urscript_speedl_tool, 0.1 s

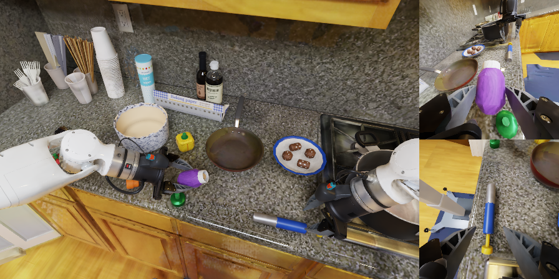R 256 600 289, -45 89 10, 22 0 98, 52. L -59 578 398, 85 52 9, -4 22 -98, 50. Camera 668, 0 72 69, 100 0 0

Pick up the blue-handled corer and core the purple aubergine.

speedl(in_tool([-0.001, -0.002, 0.007, 0.00, 0.00, 0.00]), a=5) # right
rq_move(85) # right
speedl(in_tool([0.000, 0.000, 0.000, 0.00, 0.00, 0.00]), a=5) # left
rq_move(228) # left
